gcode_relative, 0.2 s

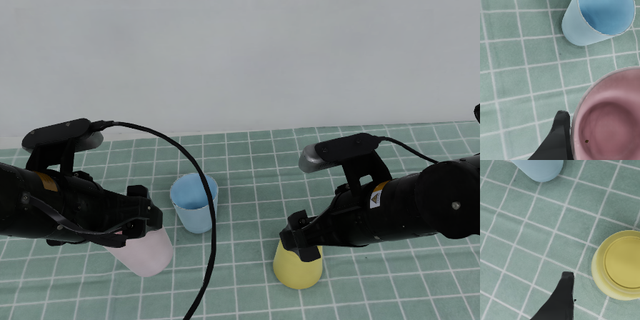R 311 -82 137, 39 38 -84, 44 -88 -20, 84. L 299 152 182, 42 -32 -85, -12 -95 30, 75. Camera 29 6 575, 68 2 -74, -1 -100 -3

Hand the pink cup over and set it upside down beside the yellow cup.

T1 G91 G1 X-3.3 Y-2.1 Z20.3 A5.0 B4.5 C-4.3 S84.1
T2 G91 G1 X6.1 Y-23.7 Z10.8 A-5.9 B4.2 C3.6 S67.9
